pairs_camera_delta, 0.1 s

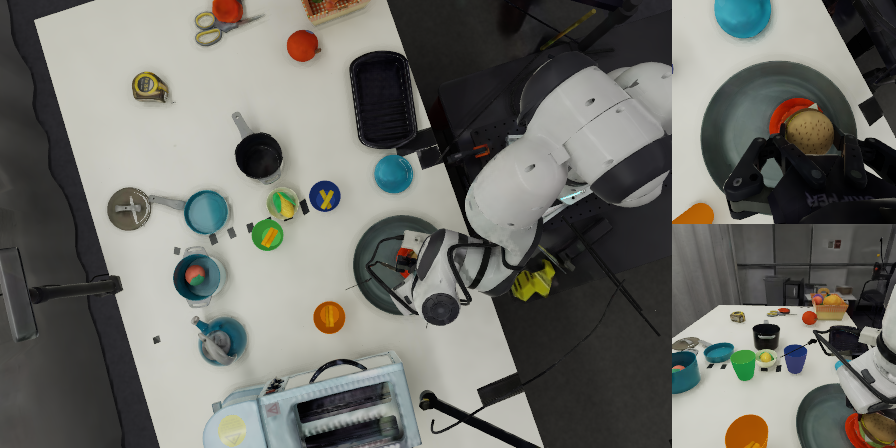R 212 91 1315, 5 -20 98, 98 19 -2, 67. Camera 1369, 0 -8 -100

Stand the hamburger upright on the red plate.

position x=+0 y=+0 z=+0 rotation rx=-0.1 ry=+0.1 rz=-0.1 grip=-34
